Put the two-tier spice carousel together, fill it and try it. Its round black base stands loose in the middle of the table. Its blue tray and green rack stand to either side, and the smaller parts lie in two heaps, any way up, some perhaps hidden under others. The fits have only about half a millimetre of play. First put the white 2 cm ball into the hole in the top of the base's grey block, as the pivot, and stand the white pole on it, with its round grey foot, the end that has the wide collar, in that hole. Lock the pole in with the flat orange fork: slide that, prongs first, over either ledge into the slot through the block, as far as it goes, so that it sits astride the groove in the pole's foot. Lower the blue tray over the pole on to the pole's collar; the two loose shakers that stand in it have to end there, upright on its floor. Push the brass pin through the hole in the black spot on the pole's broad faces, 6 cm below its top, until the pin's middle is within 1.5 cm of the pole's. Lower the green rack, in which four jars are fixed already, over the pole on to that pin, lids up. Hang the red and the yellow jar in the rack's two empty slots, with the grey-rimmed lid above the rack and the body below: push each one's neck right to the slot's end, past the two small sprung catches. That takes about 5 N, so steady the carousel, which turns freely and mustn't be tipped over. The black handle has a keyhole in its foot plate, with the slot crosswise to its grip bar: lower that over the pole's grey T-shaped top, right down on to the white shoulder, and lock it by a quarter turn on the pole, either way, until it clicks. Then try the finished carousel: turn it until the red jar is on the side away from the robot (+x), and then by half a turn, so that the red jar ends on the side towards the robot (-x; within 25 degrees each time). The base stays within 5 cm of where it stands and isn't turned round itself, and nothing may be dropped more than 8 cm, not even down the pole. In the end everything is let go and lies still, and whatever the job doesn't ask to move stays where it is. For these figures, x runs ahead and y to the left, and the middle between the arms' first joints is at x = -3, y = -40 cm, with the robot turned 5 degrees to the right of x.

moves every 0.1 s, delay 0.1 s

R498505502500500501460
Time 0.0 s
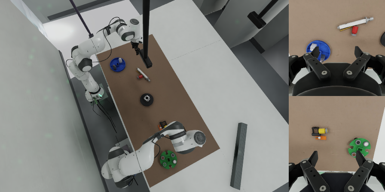C572 R576774254497600503544504410088e467723209 L478783455495600496547499411088e379725395

R496510504499500501460
R492523509498499503460
R488535514498499504469
R489533514498499503485
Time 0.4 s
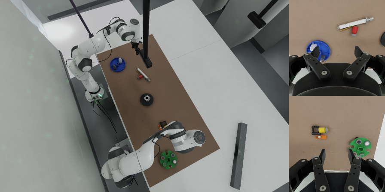C572 R575778255494600502545504411047e467723209 L478783455495600496547499411088e379725395

R488537515497500503494
R486538515497500503500
R485541516496500504500
R488532513497501503500
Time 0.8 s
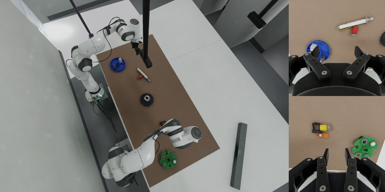C572 R571789259489599499547504412041e468723210 L478783455495600496547499411088e379725395

R489534513497501503500
R489536513497500502500
R487540515496500503500
R489532512497500502500
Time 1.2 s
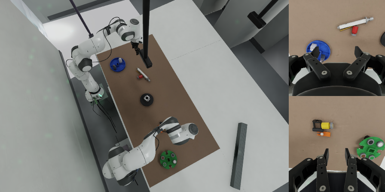C572 R567798262485599497547504412041e469724211 L478783455495600496547499411088e379725395

R488534513496500503500
R488536513496500503500
R487540515496500503500
R490533512497500502500
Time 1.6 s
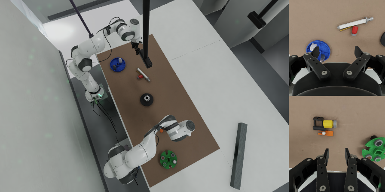C572 R563810267480598494548504413041e471724214 L478783455495600496547499411088e379725395

R490534512497500502500
R489536513496500503500
R487540515496500503500
R490532513496500502500
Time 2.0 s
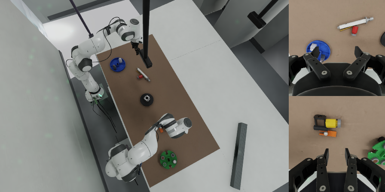C572 R559819270477597491549504413041e473725216 L478783455495600496547499411088e379725395

R490535513496500502500
R489536513496500503500
R488538514496500503500
R491533512496500502500
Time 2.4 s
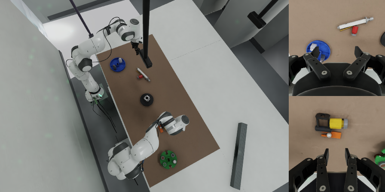C572 R555830274472595488550504414041e478727219 L478783455495600496547499411088e379725395

R492530511497500502500
R494525509497500501500
R494521508
R495518507497501500500
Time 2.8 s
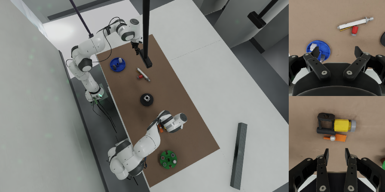C572 R552839277469594486551504414041e481729222 L478783455495600496547499411088e379725395

R495516506
R497513505498500500500
R498510504
R499509503
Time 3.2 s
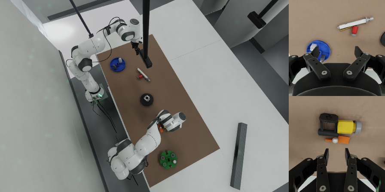C572 R550842279468593485551504414041e483731223 L478783455495600496547499411088e379725395

R499509504
R498510504498500499500
R497511504
R498509504
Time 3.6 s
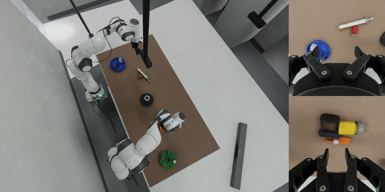C572 R550844279468593485551504414041e483731224 L478783455495600496547499411088e379725395

R500507503
R501505501
R501503501
R501503501
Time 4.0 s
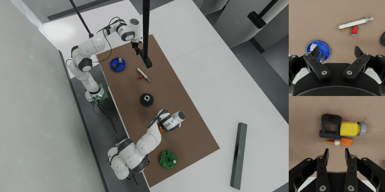C572 R549845280467593484551504414041e484731224 L478783455495600496547499411088e379725395

R501502500
R501502500
R501502500
hold
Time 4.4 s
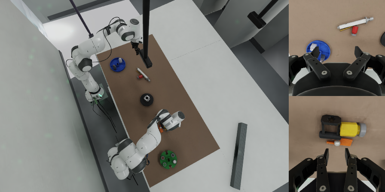C572 R550845280468593483551502414041e484732225 L478783455495600496547499411088e379725395

hold
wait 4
R499503499
R498506499
R495514497
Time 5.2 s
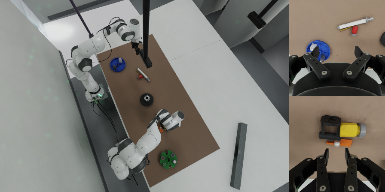C572 R550846280469593483551502414041e484732225 L478783455495600496547499411088e379725395

R493520496
R493517497
R493518497
R494516497
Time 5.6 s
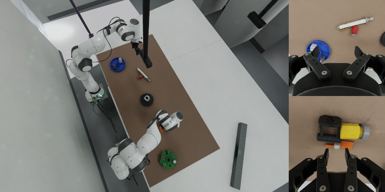C572 R548852279469593483551502414041e484732225 L478783455495600496547499411088e379725395

R494515497
R495512498
R496510498
R496509498
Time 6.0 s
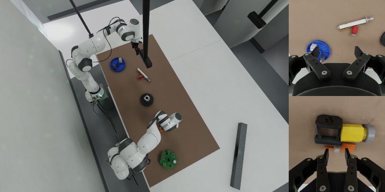C572 R546856278469593483551502414041e485732225 L478783455495600496547499411088e379725395

R496509498
R497508498
R497507499
R498506499
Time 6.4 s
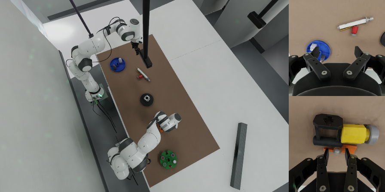C572 R546858278469593483551502414041e485732225 L478783455495600496547499411088e379725395

R498504500
R499503500
hold
hold
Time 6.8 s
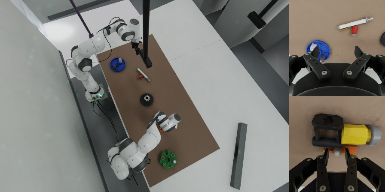C572 R545859278469593483551502414041e485733226 L478783455495600496547499411088e379725395

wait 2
R500500500500501501460
R500500500500501501460
R500500500500500501460
R500500500500500501475
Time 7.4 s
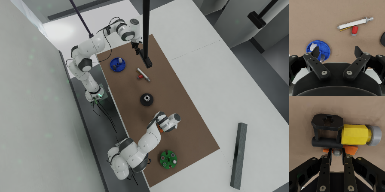C572 R545859278468593483551502414023e486733226 L478783455495600496547499411088e379725395

R500499500500500501481
R500499500500500501481
R500500500500500501481
hold
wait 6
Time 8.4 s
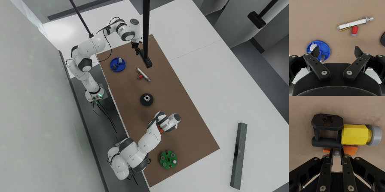C572 R545859278468593483551502414020e486733226 L478783455495600496547499411088e379725395

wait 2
R500496500
R500493500
R500484501
R501476501
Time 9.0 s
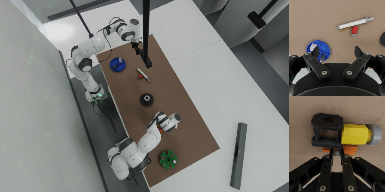C572 R545859278467593482551502414020e486733226 L478783455495600496547499411088e379725395

R499466505501502499490
R496459508501503499490
R488459519501508499490
R480462531501513499490
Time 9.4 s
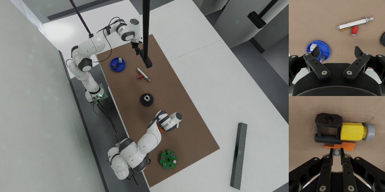C572 R546853279467593482550501413020e485732226 L478783455495600496547499411088e379725395

R480472528501511499490
R477480533501512499490
R476485537501515499490
R474486541501517499490
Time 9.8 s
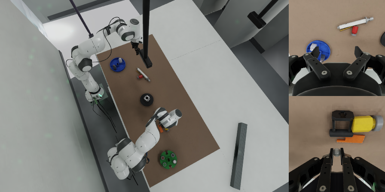C572 R541847288465593486539501408020e483732226 L478783455495600496547499411088e379725395

R474487545501518499490
R474487547501518499490
R476489548501519499490
R477491549502519499490
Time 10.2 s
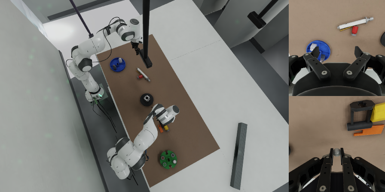C572 R533844300464593492522500403020e481732228 L478783455495600496547499411088e379725395

R479492550502519499490
R479494551502519499490
R479494552502519499490
R479494552502519499490
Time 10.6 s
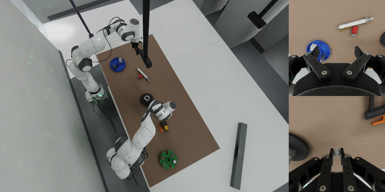C572 R527842313464593498505500400020e480732231 L478783455495600496547499411088e379725395

R479494552501519500490
R479493552501519500490
R479493553502520500490
R480493553502520499490
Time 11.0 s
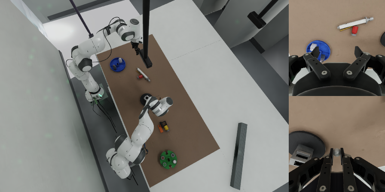C572 R520841327464593504487499401020e480733234 L478783455495600496546499411088e379725395

R479493552502519499490
R479492551502519500490
R480492548502518500490
R485493539502514500490
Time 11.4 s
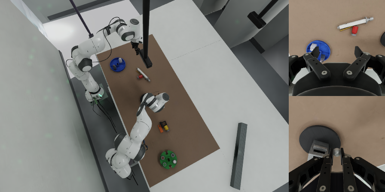C572 R514840340466594510470499405020e479735238 L478783455495600496546499411088e379725395

R487494534503512500490
R489494530503511500490
R490494528503510500490
R490494525502509500490
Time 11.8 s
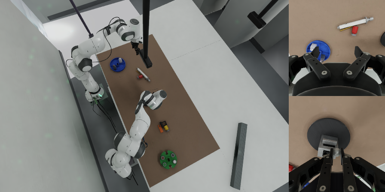C572 R511839346468594513462499408020e479736240 L478783455495600496546499411088e379725395

R491494523502508501490
R492494521502507501490
R494494517503506500490
R494494517503505500490
